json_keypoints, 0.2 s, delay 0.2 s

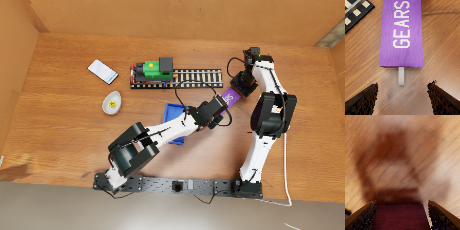R 452 -282 32, -1 -1 -100, -70 -71 1, 54. L 311 -139 87, 41 -40 -82, -70 -72 0, 53. Camera 28 31 901, 31 1 -95, 5 -100 1
{"right": {"points": [452.6, -280.5, 152.3, 477.4, -255.5, 31.8, 425.6, -308.2, 32.8]}, "left": {"points": [261.0, -90.8, 184.7, 285.4, -164.7, 86.5, 335.9, -112.5, 86.6]}}

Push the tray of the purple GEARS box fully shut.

{"right": {"points": [465.3, -297.1, 177.7, 498.4, -279.2, 57.7, 445.4, -332.1, 58.6]}, "left": {"points": [257.9, -90.2, 185.3, 281.2, -164.2, 86.6, 332.9, -111.0, 86.7]}}
